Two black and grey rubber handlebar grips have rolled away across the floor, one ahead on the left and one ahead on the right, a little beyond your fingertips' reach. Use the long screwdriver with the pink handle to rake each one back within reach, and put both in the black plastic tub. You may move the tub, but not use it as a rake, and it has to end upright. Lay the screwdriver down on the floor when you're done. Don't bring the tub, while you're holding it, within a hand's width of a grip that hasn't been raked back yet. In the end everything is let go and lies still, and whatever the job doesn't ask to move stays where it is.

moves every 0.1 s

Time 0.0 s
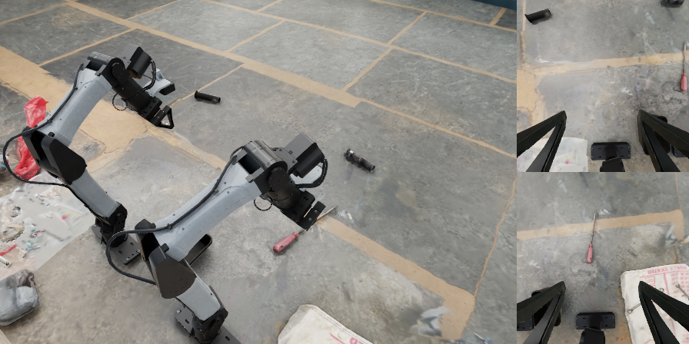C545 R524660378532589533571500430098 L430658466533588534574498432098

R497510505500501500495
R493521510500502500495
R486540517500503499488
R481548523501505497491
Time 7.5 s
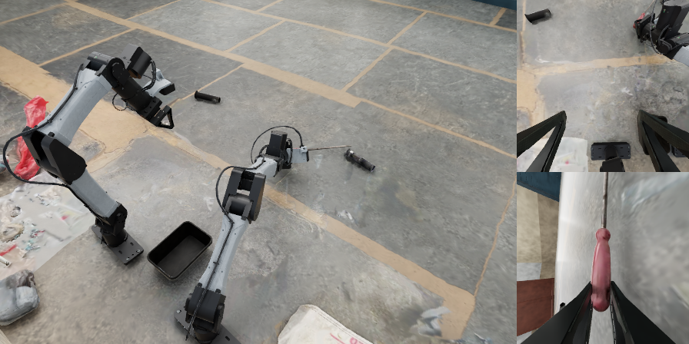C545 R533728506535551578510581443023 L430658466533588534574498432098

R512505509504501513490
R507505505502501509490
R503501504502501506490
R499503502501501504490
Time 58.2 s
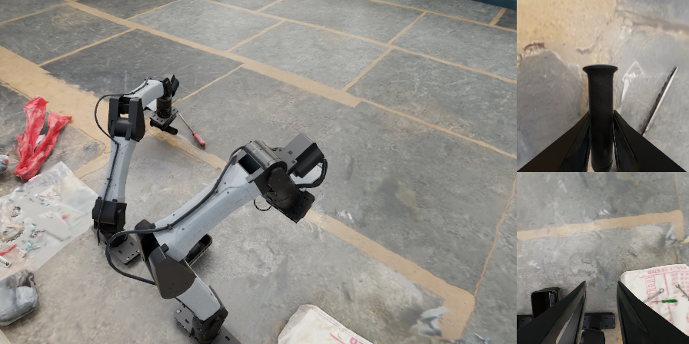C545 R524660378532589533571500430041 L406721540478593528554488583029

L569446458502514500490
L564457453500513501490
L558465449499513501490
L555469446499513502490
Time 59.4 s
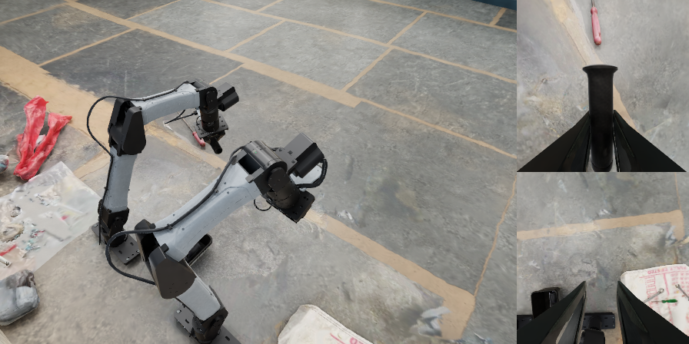C545 R524660378532589533571500430041 L463696485495594532592491539029

L517482423502517502490
L513483422502518502490
L506486422502518502490
L500489422503518503490
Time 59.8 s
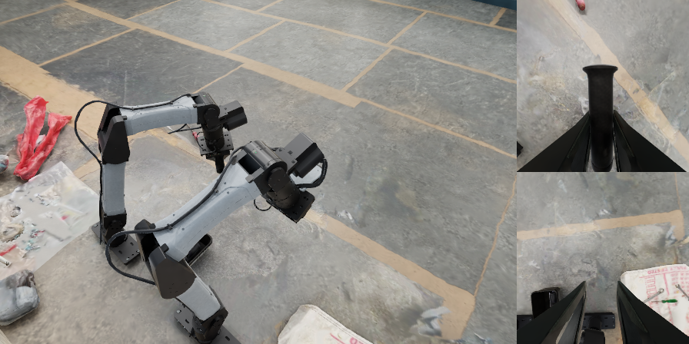C545 R524660378532589533571500430041 L470693458502595532598493516029

L491492422503519503490
L486494423503520502490
L478497425503521502490
L473499427504522502490
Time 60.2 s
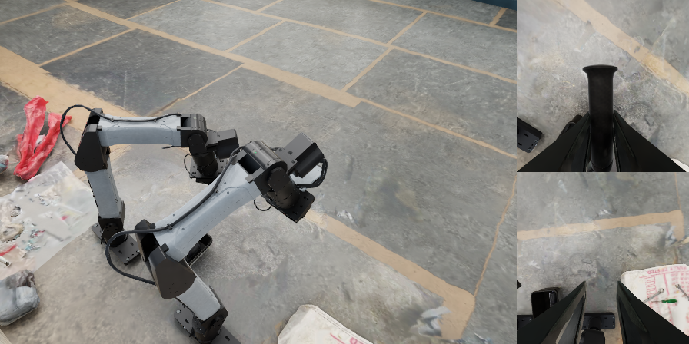C545 R524660378532589533571500430041 L468692430508595531599495489029

L466504431504523502490
L461508435504524501490
L454514442504525501490
L452517447504525500490
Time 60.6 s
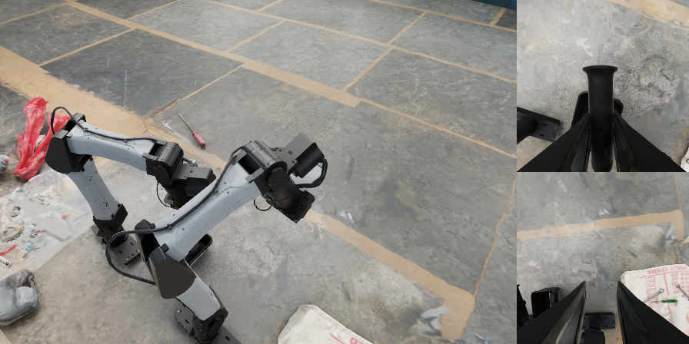C545 R524660378532589533571500430041 L456696406514595528591499458029

L456521459504522499490
L461523470504519498490
L473523484503513497490
L484521493503507496490
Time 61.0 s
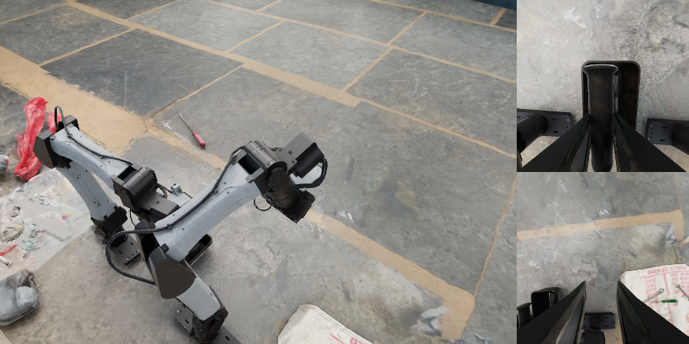C545 R524660378532589533571500430041 L442704394518595526578502438029

L495512499502502495490
L500505501502500495490
L502500502502500495490
L501499504502500496490
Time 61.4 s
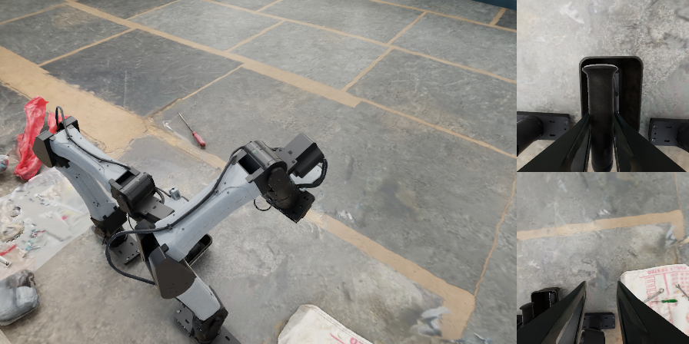C545 R524660378532589533571500430041 L442706393520595525578500437028

L500500504502500497490
L499500504502500498490
L499500504
L499500503
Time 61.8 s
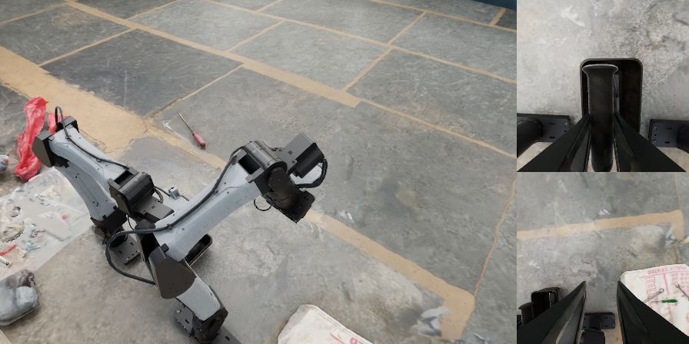C545 R524660378532589533571500430041 L442706394522594526578500437028

hold
hold
hold
hold
L501510499
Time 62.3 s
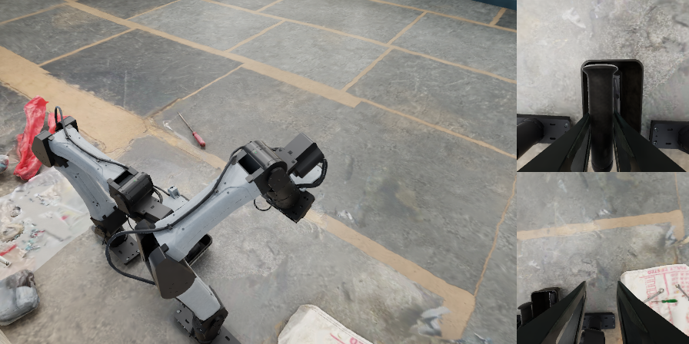C545 R524660378532589533571500430041 L442706395522594527578500437028

L501521499
L502531499
L505536498500501499490
L508535496
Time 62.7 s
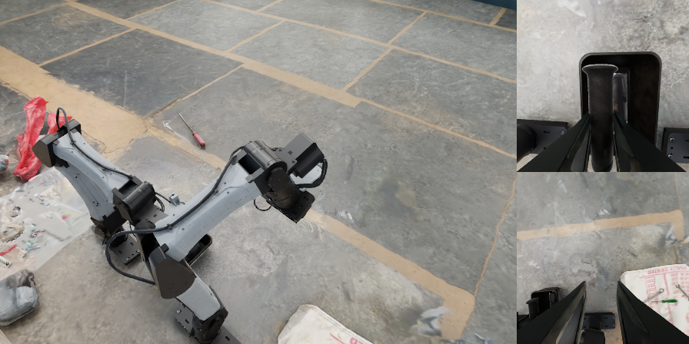C545 R524660378532589533571500430041 L440716395520594528578502437028

L510533495499502498490
L511524494498502498490
L510519495498502498490
L508510496499502498490
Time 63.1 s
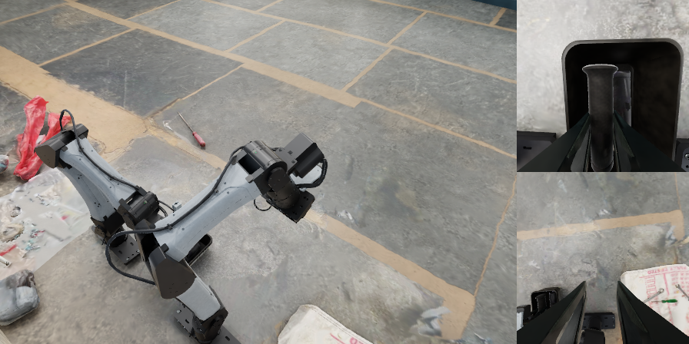C545 R524660378532589533571500430041 L442723395522594527577500436028

L505506497
L503503498
L502503499
L501503500
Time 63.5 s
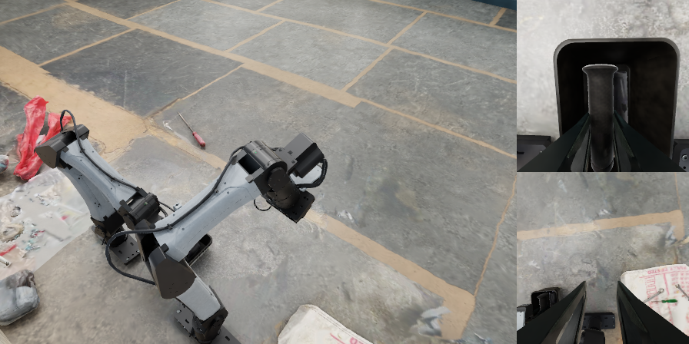C545 R524660378532589533571500430041 L443724394524593527577499436028

L500502500
hold
hold
L500500500500500500514
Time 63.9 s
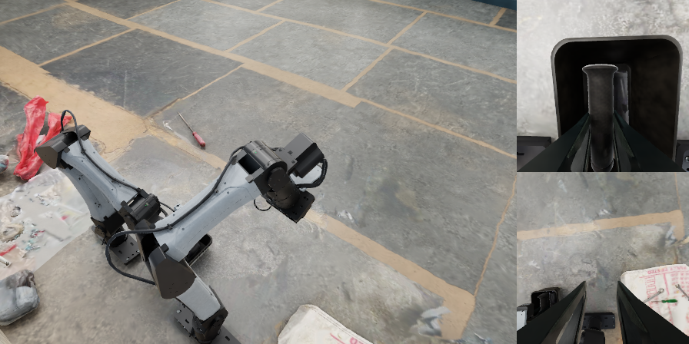C545 R524660378532589533571500430041 L443725394523594527576500435029

L500500500500500500513
L500500500500500500511
hold
hold
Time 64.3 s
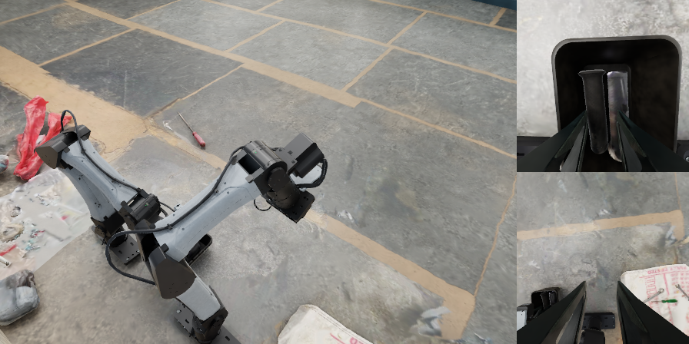C545 R524660378532589533571500430041 L443725394523593527576500435040

hold
L500488500
L500475500
L500452500499500500506
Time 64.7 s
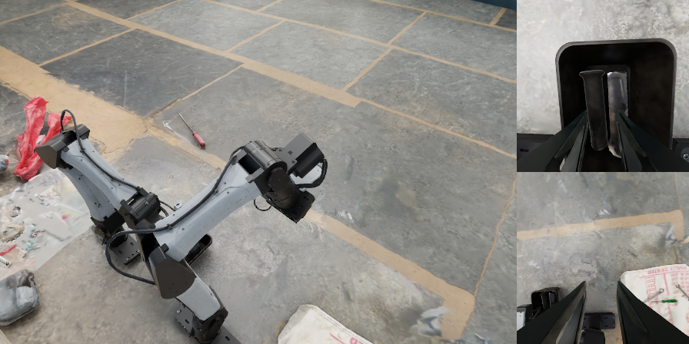C545 R524660378532589533571500430041 L444721394523593527576500435042

L500433500499500500506
L496428502500500501519
L489433505501500504516
L484451509503500506515
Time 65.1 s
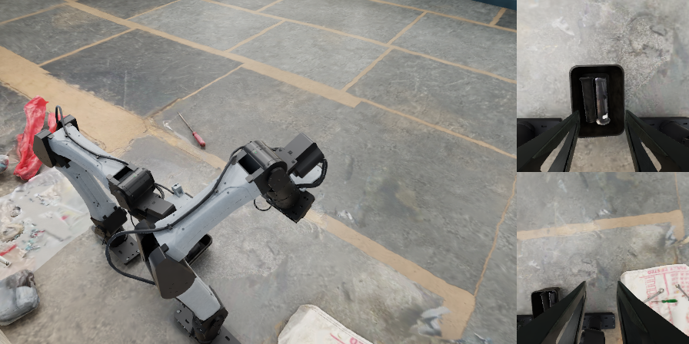C545 R524660378532589533571500430041 L447699392528593524576494435063

L483464509503500507507
L484481508503500506500
L488490506502500505500
L491496504501500504500
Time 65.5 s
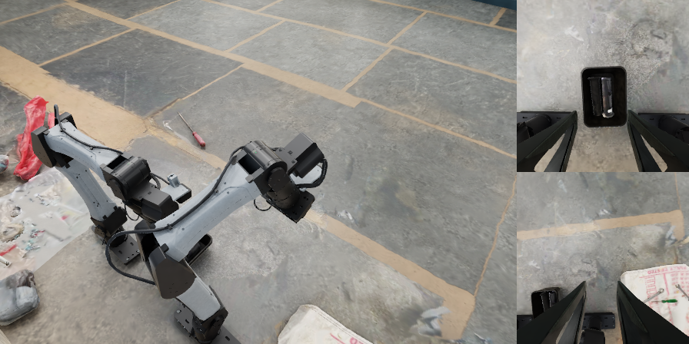C545 R524660378532589533571500430041 L444693393524593526576499435068

L494496503
L496496501
L497496501
L498496500
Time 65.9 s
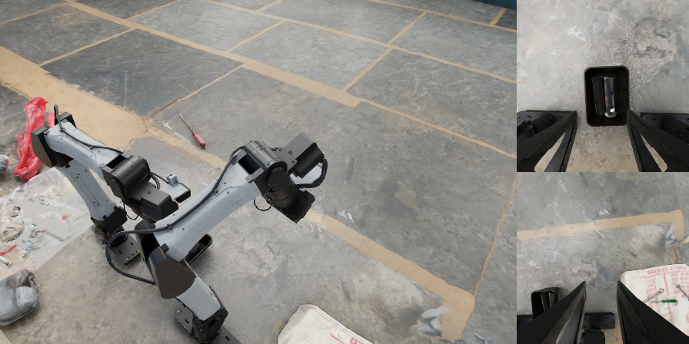C545 R524660378532589533571500430041 L444693394523593527576500435068

L499498500
hold
hold
hold
